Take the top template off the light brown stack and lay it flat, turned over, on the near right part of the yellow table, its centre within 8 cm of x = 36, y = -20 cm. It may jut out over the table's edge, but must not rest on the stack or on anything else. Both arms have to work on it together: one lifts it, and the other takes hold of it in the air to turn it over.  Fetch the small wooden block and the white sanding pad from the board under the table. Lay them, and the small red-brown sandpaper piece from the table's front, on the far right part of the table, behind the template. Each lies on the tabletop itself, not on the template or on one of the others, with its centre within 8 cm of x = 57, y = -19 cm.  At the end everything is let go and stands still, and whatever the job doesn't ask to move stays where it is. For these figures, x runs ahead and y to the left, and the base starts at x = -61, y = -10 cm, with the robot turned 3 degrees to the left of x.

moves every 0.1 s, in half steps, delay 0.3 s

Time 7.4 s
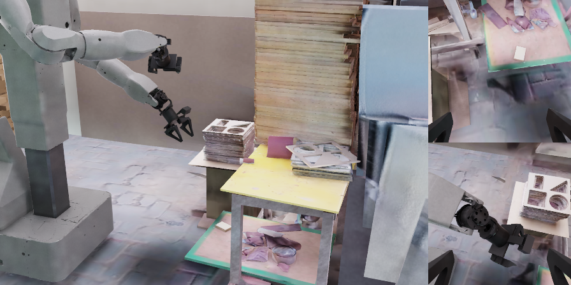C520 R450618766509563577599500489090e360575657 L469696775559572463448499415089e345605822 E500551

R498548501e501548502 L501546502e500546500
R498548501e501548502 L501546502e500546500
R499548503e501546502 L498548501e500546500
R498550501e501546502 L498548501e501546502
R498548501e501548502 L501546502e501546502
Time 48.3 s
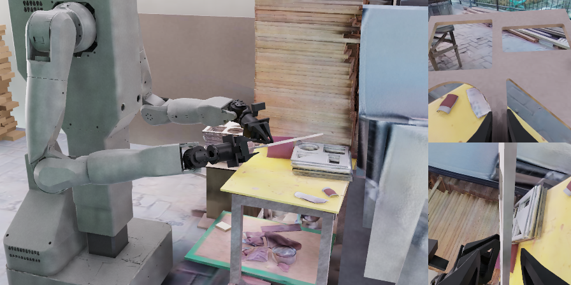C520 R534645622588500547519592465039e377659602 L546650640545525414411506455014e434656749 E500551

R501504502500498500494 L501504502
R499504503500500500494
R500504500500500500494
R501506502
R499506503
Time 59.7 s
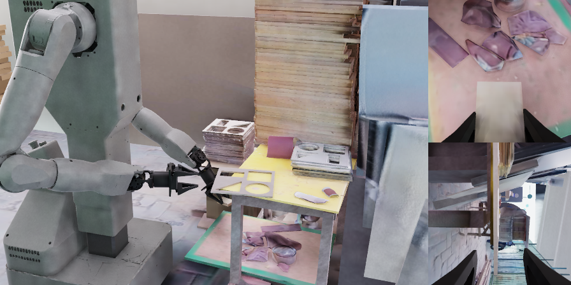C520 R485686647600503502503400499044e349649583 L511742720556570457437504423042e390650769 E500551

L499384477490482488490
L494386475492490488490
L490386474494494489490
L491386480494492489490
L493384477494492487490
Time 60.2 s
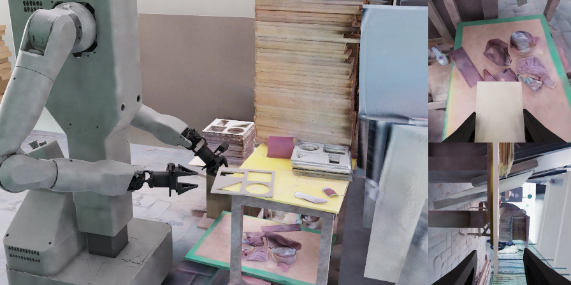C520 R485686647600503502503400499044e349649583 L512711715570561462453499412042e375648765 E500551

L491386471494492487490
L498396467494492487490
L507406462494494487490
L525428452496496493490
L539444446
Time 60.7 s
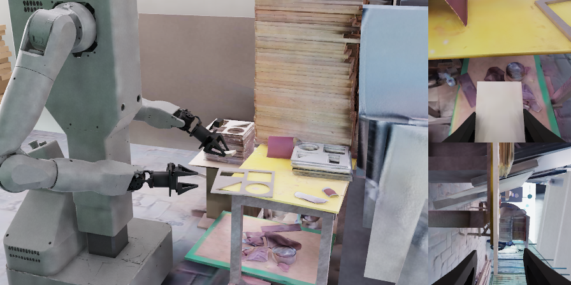C520 R485686647600503502503400499044e349649583 L511682709578551465459500409042e368646761 E500551

L565460435500498500490
L580470428503498501490
L592486418503498503490
L598498412502500506490
L605502408502500508490e627542424
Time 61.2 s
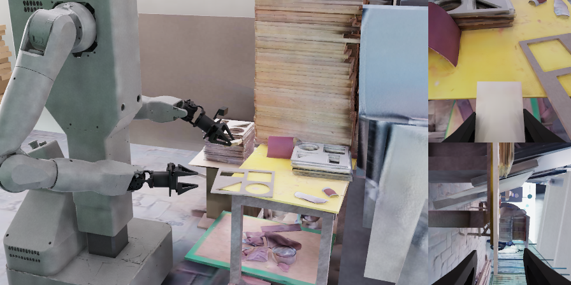C520 R485686647600503502503400499044e349649583 L520671695579551466461499408042e376652751 E500551

L610502404504500507490e634536420
L617500398504500507490e638528414
L621500392504500507490e642520406
L626498387504500507490e647510401
L628500382504500507490e650500398
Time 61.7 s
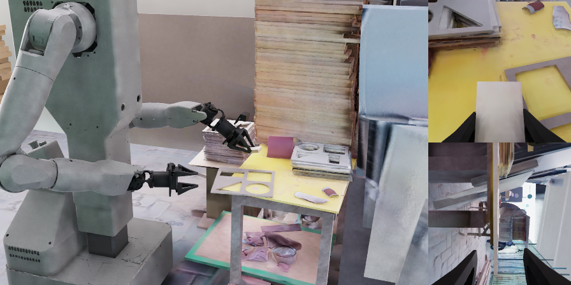C520 R485686647600503502503400499044e349649583 L538673678576557467461499408042e398660737 E500551

L631498378505500509490e652490397
L633498376505500509490e654478396
L633502378505500509490e654468398
L633508378506500511490e653458401
L618534397515498520490e651450408
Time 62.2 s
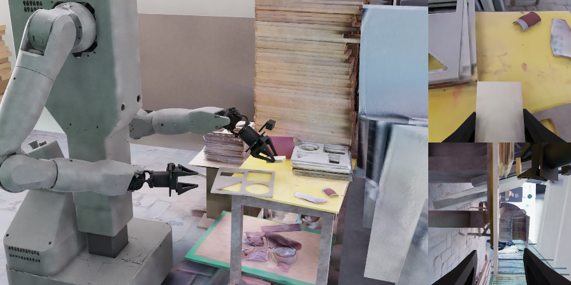C520 R485686647600503502503400499044e349649583 L558675659572562469461499408042e422660721 E500551

L606560416522498531490e651440414
L577566444520500523490e614454443
L554562466513500515490e580468468
L529540486506500506490e546484492
L513518500
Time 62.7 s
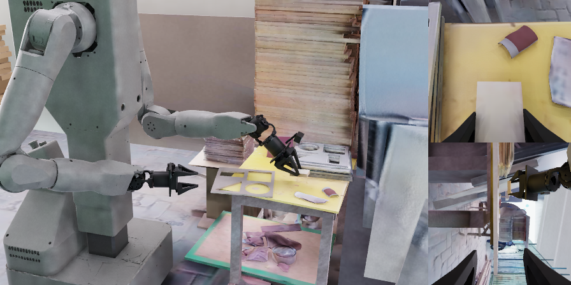C520 R485686647600503502503400499044e349649583 L576683643564572475462502408042e443655708 E500551

L503512510502498499514
L502508508502498499514
L501504504502500499513
L501504504
L501504504
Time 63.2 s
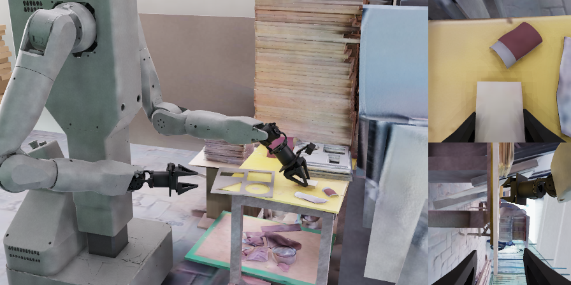C520 R485686647600503502503400499044e349649583 L579688640562575477462503408051e451651705 E500551

L501504504
L501502504
L495466504
L487432506497502499500
L475422506489510487500e497516576
L468438519485516480500
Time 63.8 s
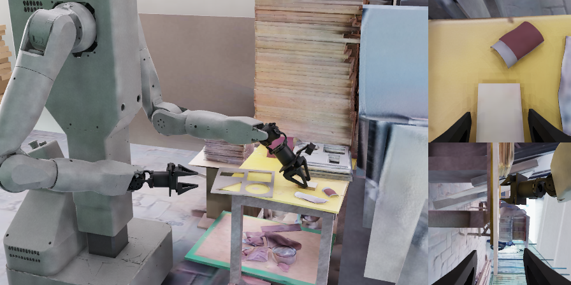C520 R485686647600503502503400499044e349649583 L579687641561576477461504408054e451652708 E500551

L464458539486516477500
L450476533488518481500
L463490516492512488500
L486500509e496504533
L499504496e507500510
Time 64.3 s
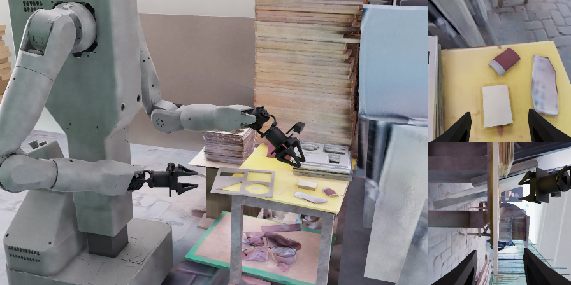C520 R485686647600503502503400499044e349649583 L572670642568563463452500412054e448654721 E500551

L503496497
L505496503
L505498503
L503500501
hold
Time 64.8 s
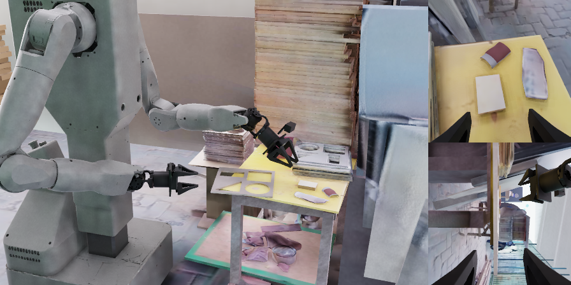C520 R485686647600503502503400499044e349649583 L568670643568560458448498414054e445655729 E500551

hold
hold
hold
hold
hold
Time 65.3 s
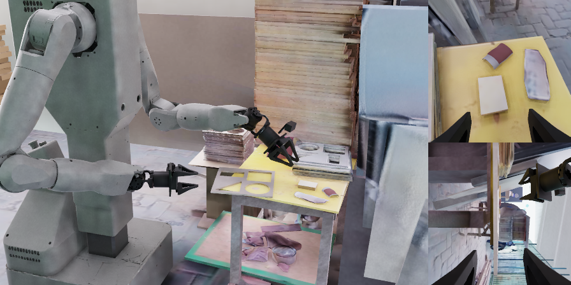C520 R485686647600503502503400499044e349649583 L568670644568560458449499414054e445655730 E500551

hold
hold
hold
hold
hold
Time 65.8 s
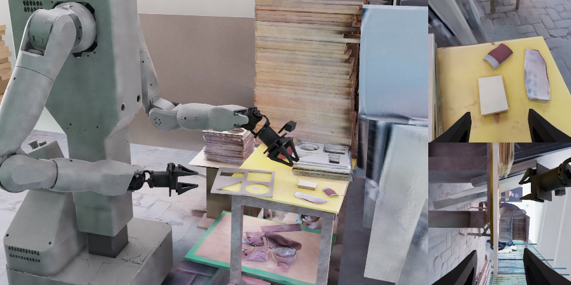C520 R485686647600503502503400499044e349649583 L568670644568560458449499414054e445655730 E500551

hold
hold
hold
L500504500
hold
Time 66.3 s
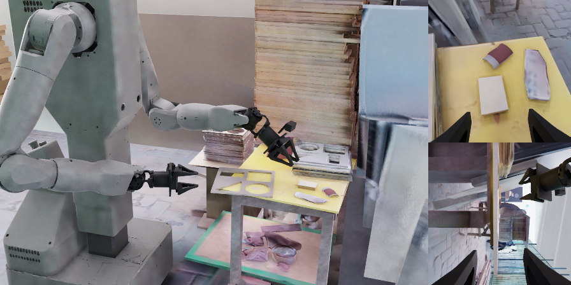C520 R485686647600503502503400499044e349649583 L568670644568560458449499414054e445655730 E500551

done
